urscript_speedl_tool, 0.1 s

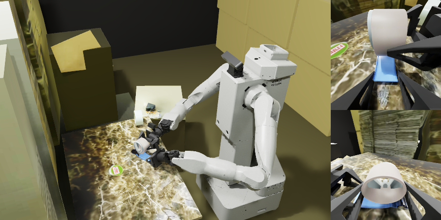R -132 1238 1447, -64 6 -77, -77 0 64, 84. L -86 1288 1392, -67 51 54, 63 0 78, 54. Base. Camera 1307, 0 56 83, 100 0 0

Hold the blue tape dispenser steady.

speedl(in_tool([-0.019, -0.004, -0.139, 0.09, -0.17, -0.02]), a=5) # right
rq_move(34) # right
speedl(in_tool([-0.005, 0.006, 0.002, -0.02, -0.01, 0.00]), a=5) # left
rq_move(118) # left
set_base([0.000, 0.000, 0.00])
